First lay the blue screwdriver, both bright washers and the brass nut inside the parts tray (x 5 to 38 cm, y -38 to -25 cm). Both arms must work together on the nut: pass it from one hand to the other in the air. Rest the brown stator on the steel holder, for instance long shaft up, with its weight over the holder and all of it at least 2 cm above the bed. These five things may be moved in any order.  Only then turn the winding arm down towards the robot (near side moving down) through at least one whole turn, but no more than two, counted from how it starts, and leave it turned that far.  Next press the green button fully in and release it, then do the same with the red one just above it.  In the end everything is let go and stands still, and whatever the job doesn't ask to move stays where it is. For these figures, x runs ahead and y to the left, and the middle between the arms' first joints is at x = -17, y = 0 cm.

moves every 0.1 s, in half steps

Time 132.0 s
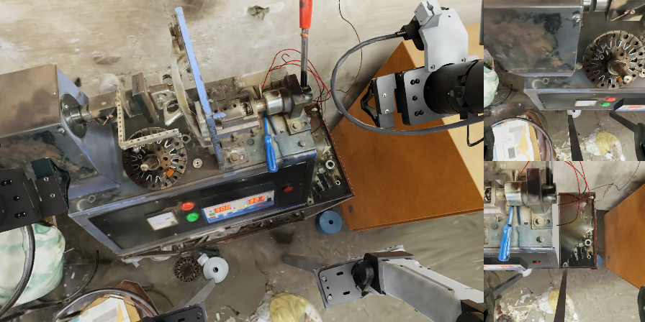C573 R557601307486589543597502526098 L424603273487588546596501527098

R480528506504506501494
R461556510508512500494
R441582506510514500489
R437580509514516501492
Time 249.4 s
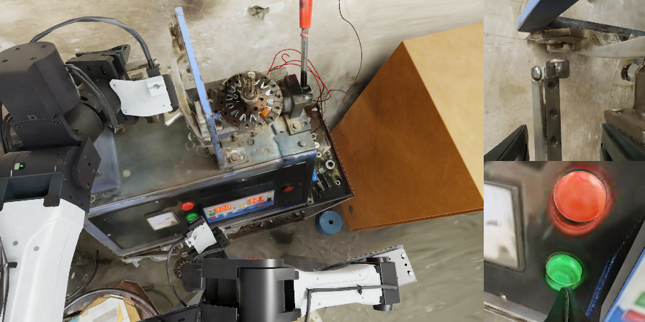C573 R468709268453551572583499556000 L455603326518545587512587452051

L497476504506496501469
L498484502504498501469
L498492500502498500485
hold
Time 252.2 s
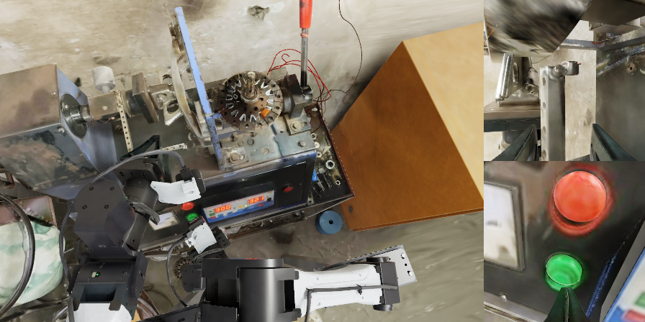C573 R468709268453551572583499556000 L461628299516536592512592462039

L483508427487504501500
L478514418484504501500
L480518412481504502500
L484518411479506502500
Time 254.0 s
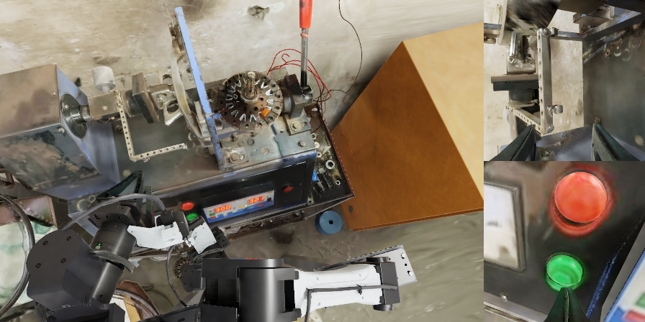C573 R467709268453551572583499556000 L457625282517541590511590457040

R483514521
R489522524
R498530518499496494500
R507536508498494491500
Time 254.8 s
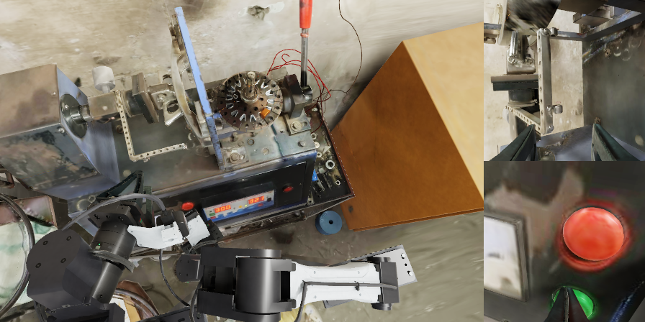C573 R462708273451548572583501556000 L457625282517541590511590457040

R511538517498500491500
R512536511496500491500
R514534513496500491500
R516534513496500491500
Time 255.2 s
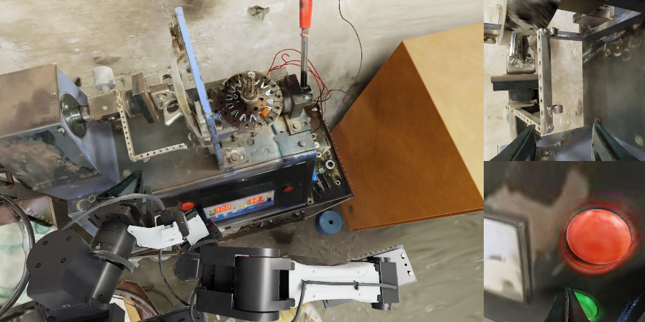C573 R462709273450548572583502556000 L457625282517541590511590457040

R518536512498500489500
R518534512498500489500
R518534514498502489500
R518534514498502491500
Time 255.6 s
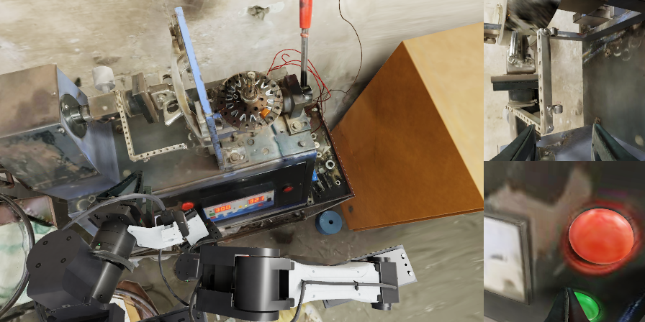C573 R461709272450548572582502557000 L457625282517541590511590457040

R518534512498502491500
R519532514498502489500
R521532515498502489500
R521532515498504489500
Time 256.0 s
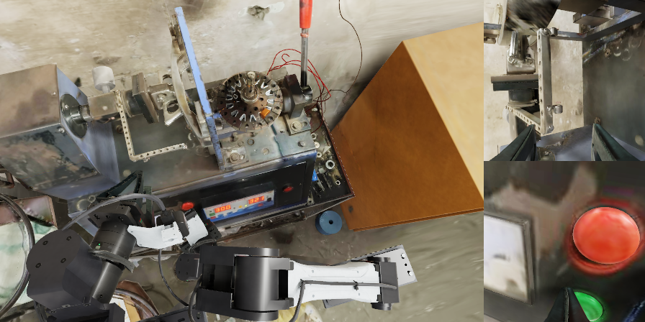C573 R461709272449549571582503557000 L457625282517541590511590457040

R521532515498504489500
R536522495499506487500
R550512478499508487500
R557492471499510485500
R555466471501510484500
R525430487502510492500
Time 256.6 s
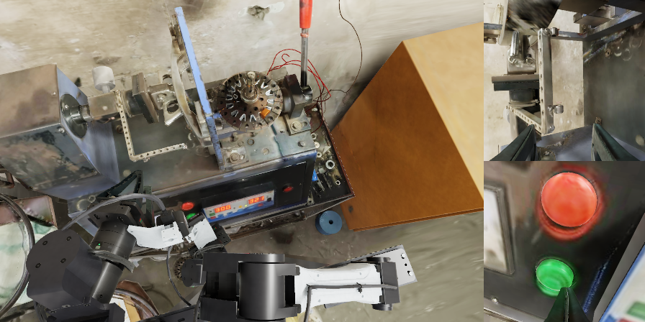C573 R468710270455553572584497555000 L457625282517541590511590457040

R505410503502510498500
R497430524502510500500
R500460537502510500500
R510492531501508494500
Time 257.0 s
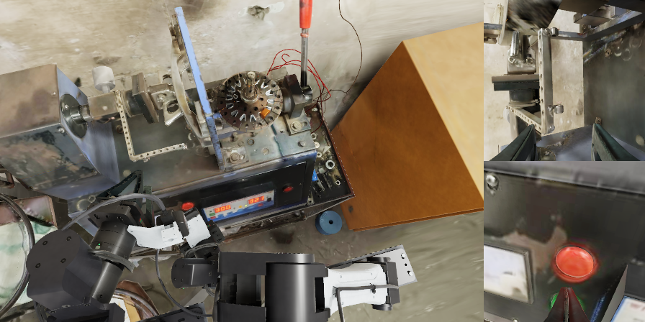C573 R466696272456551574586501551000 L457625282517541590511590457040

R510502519501506494500
hold
R499498496
R499498494
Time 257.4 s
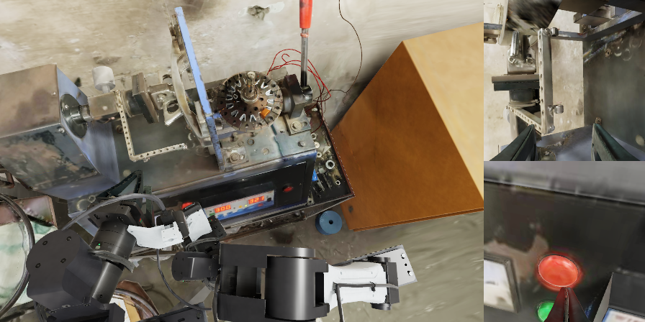C573 R467697275458551575587500549000 L457625282517541590511590457040

R499498494
R501498496
R499496496
R499496496
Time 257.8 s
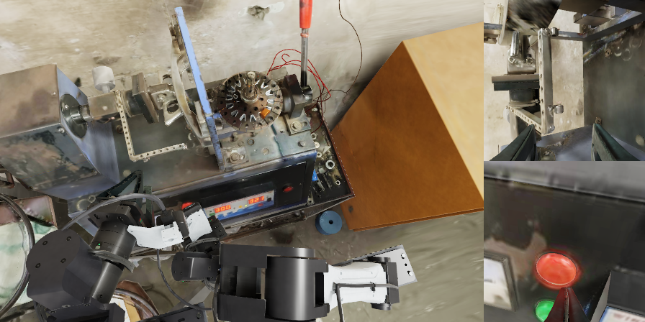C573 R467697275459552575587498549000 L457625282517541590511590457040

R496494497
R498494498
R498496500
R498496500
R498496500
R498496500
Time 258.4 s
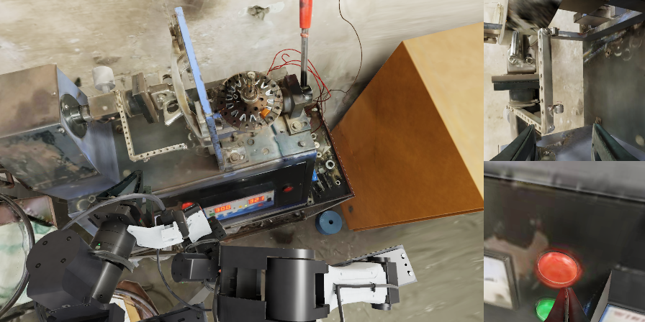C573 R467697274459551575587498549000 L457625282517541590511590457040

hold
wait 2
R496508507500498500500
R493516515500496498500
R493516515
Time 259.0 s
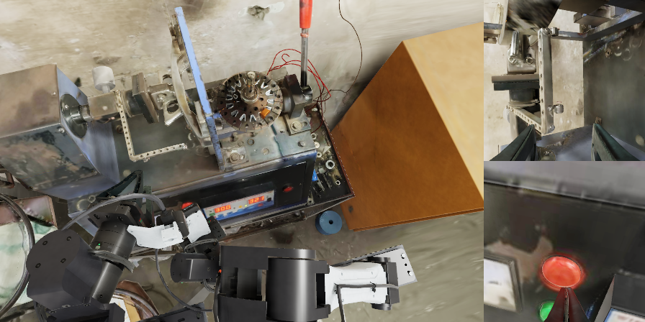C573 R466696274458551575587498550000 L457625282517541590511590457040

R490522516
R498530520
R499538522495498495500
R503538515495498495500
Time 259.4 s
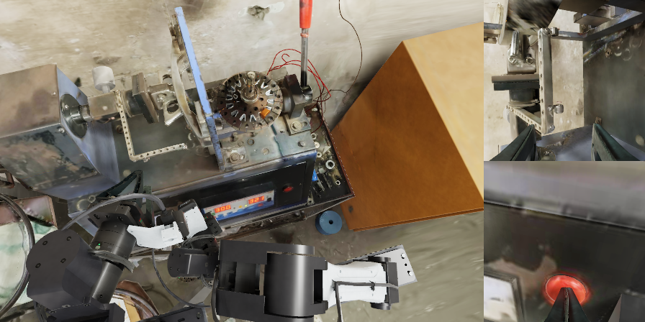C573 R464695277457549576587499549000 L457625282517541590511590457040

R503536513495498495500
R503536515495498495500
R500536520495498495500
R501536523495498495500
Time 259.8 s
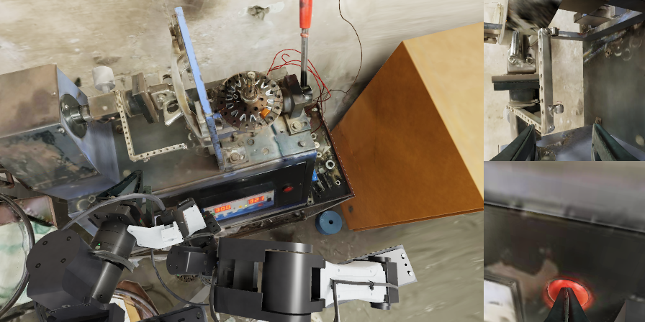C573 R463696278457549576587499550000 L457625282517541590511590457040

R504534519
R505532517
R506532518
R506532518
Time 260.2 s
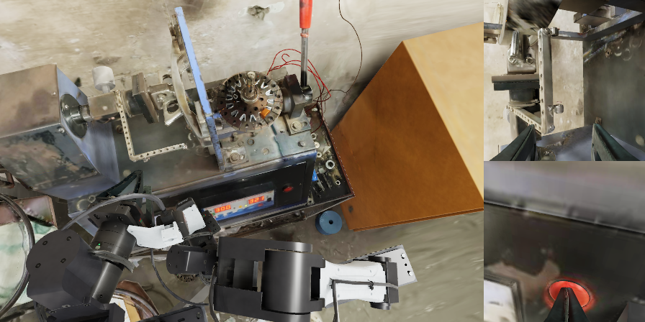C573 R463696278457550575586498551000 L457625282517541590511590457040

R506532518
R506532518
R506532518
R506532518
R515522499
R523512480
R535494469496502497514
R549478463496502497511
R553454470498504498532
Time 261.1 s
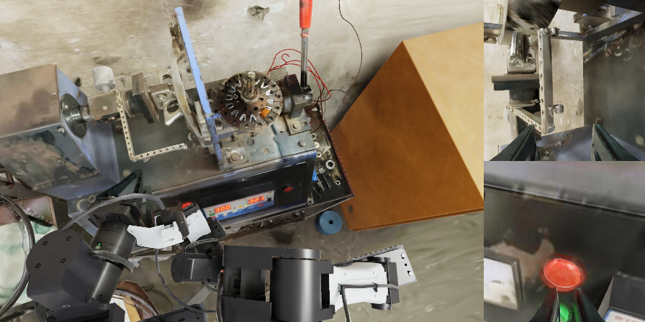C573 R467693273457551574586498551017 L457625282517541590511590457040

R555438481498504500523
R544460493498506500513
R533488501
R522516501499504494500
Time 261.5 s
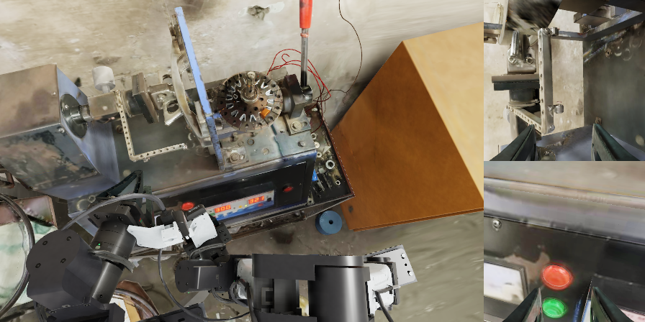C573 R470684272456549575587501550034 L457625282517541590511590457040

R522524501498502491500
R520522500500502492500
R518522500500500492500
R514520501499500494500
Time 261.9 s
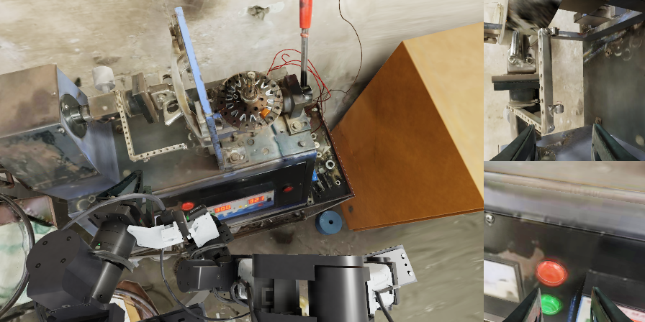C573 R472685272457550575587500550034 L457625282517541590511590457040

R510516500
R506514499
R504510501
R502506500
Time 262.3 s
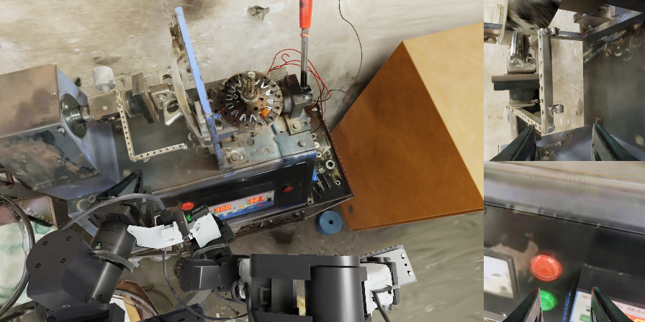C573 R473686272458551575587498549034 L457625282517541590511590457040

hold
hold
hold
hold
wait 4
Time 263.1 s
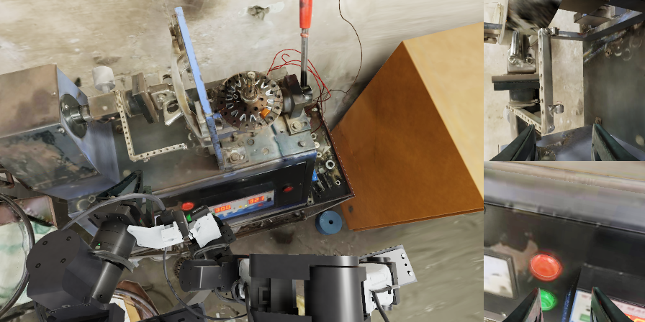C573 R473687272458551575587498549034 L457625282517541590511590457040

hold
hold
hold
hold
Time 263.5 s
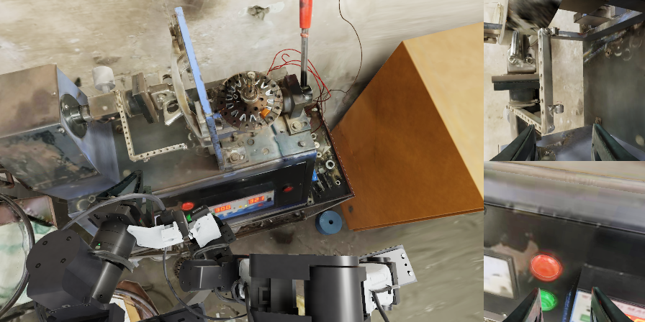C573 R473686272458551575587499549034 L457625282517541590511590457040

hold
hold
hold
hold
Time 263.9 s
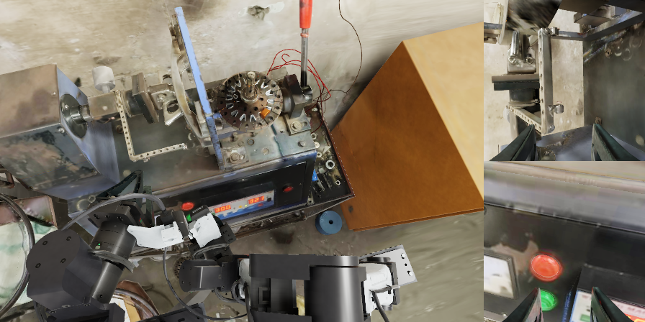C573 R473686272458551575587499549034 L457625282517541590511590457040

done
